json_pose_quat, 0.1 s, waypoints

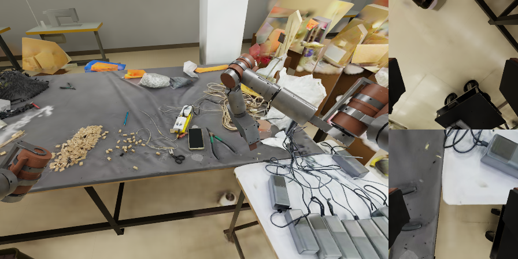R 668 -213 194, 8 -37 -93, -97 -23 1, 72. L 411 725 167, 0 1 -100, 76 -65 -1, 72. Base. Camera 152 0 691, 76 -1 -65, -2 -100 -1
{"right": {"position": [0.668, -0.213, 0.194], "rotation": [0.123, 0.770, -0.608, 0.146], "gripper": 0.072}, "left": {"position": [0.411, 0.725, 0.167], "rotation": [0.005, -0.908, -0.419, -0.001], "gripper": 0.072}, "base": [0.000, 0.000, 0.000]}

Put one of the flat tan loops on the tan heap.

{"right": {"position": [0.668, -0.213, 0.193], "rotation": [0.123, 0.772, -0.606, 0.145]}, "left": {"position": [0.411, 0.725, 0.168], "rotation": [0.005, -0.908, -0.420, -0.002]}, "base": [0.005, 0.000, -0.004]}
